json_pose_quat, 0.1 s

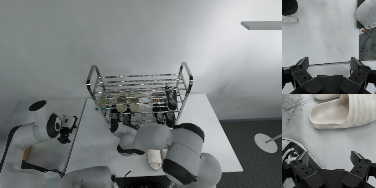R 291 49 115, 8 -38 -92, -99 9 -12, 85. L 244 452 368, 1 -3 -100, -100 6 -1, 85. Camera -81 -4 1135, 65 1 -76, -1 -100 -2
{"right": {"position": [0.291, 0.049, 0.115], "rotation": [0.100, 0.653, -0.731, 0.172], "gripper": 0.085}, "left": {"position": [0.244, 0.452, 0.368], "rotation": [0.006, 0.686, -0.728, 0.014], "gripper": 0.085}}

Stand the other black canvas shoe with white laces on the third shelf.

{"right": {"position": [0.293, 0.073, 0.115], "rotation": [0.095, 0.710, -0.676, 0.176]}, "left": {"rotation": [0.007, 0.686, -0.727, 0.014]}}
